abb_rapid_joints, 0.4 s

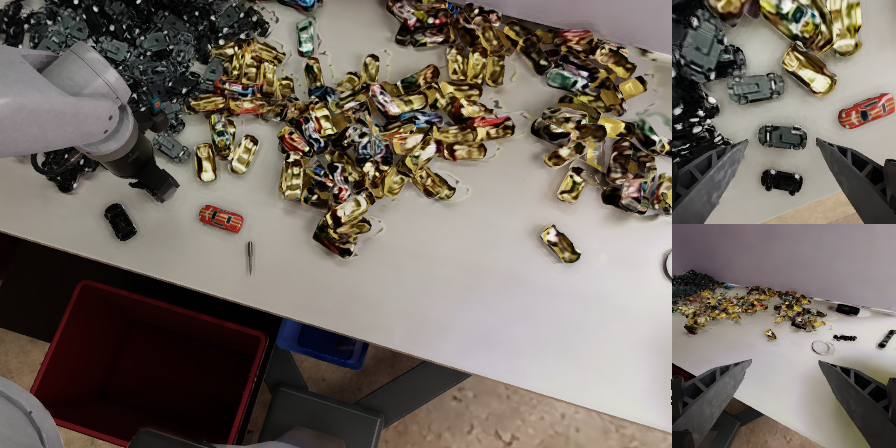R joints 6 50 -33 -119 51 6 34, 252 -408 193, 77 30 -57, 36 -93 0, 78. L joints 165 31 -119 -94 -100 41 2, 341 351 35, 0 -1 -100, -42 -91 1, 78. Camera 117 -14 842, 29 8 -95, 28 -96 0
T_ROB_R: MoveAbsJ [6.4,50.3,-33.1,-118.7,50.7,6.3,34.5], vmax, fine, tool0;
T_ROB_R: g_MoveTo 78.4;
T_ROB_L: MoveAbsJ [164.9,31.0,-118.9,-94.2,-100.0,41.4,1.6], vmax, fine, tool0;
T_ROB_L: g_MoveTo 78.4;

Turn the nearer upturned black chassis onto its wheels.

T_ROB_L: MoveAbsJ [166.8,34.7,-116.0,-91.9,-101.5,37.2,1.1], vmax, fine, tool0;
T_ROB_L: g_MoveTo 71.1;
